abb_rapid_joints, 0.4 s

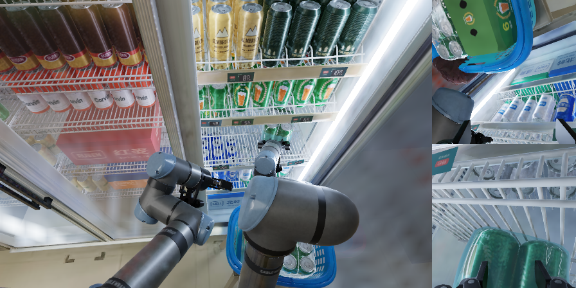R joints 78 -58 114 -201 -102 169, 718 -286 49, 75 -37 -56, 26 93 -26, 53. L joints 60 -94 127 -152 -114 164, 449 -23 121, 17 -58 -80, 39 78 -48, 87. Camera 73 2 890, 60 0 -80, -1 -100 0
T_ROB_R: MoveAbsJ [77.9,-58.3,113.8,-201.3,-101.7,168.9], vmax, fine, tool0;
T_ROB_R: g_MoveTo 52.6;
T_ROB_L: MoveAbsJ [60.0,-93.6,126.8,-152.2,-114.2,163.5], vmax, fine, tool0;
T_ROB_L: g_MoveTo 87.4;

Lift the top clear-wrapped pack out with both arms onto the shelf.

T_ROB_R: MoveAbsJ [75.3,-54.1,105.4,-197.7,-96.7,165.9], vmax, fine, tool0;
T_ROB_L: MoveAbsJ [59.1,-94.7,125.5,-145.6,-114.9,168.1], vmax, fine, tool0;
